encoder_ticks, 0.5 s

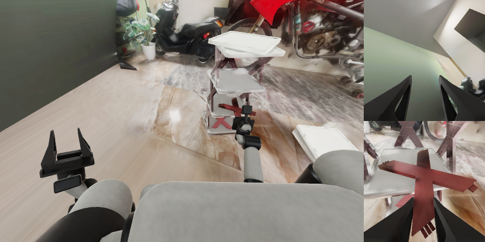R joints 21 -2 8 -120 -9 28 -7, 589 -265 228, 94 -14 -31, -13 -99 5, 32. L joints 51 5 47 -136 16 -63 -12, 255 361 488, 57 -4 82, 52 -75 -40, 46. Torso joints 11. Base. Camera 64 58 733, 70 2 -71, 2 -100 -1
2282,2029,2140,679,1941,2365,1971,32,2623,2110,2588,506,2233,1326,1911,46,11,0,0,2048

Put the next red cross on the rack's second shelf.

2172,1894,2105,841,1892,2401,2128,0,2623,2110,2588,506,2233,1326,1911,46,11,0,0,2048
